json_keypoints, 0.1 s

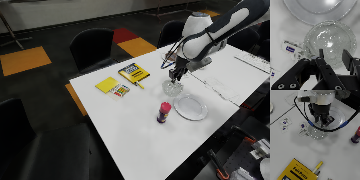R 557 -35 112, 0 -1 -100, 9 100 -1, 40. Camera 249 528 618, 53 -45 -72, -59 -80 7
{"arm": {"points": [556.7, -33.6, 232.3, 554.2, -64.5, 112.5, 559.5, -4.8, 112.0]}}

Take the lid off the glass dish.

{"arm": {"points": [559.5, -33.8, 228.8, 557.0, -64.1, 108.9, 562.5, -4.4, 108.7]}}
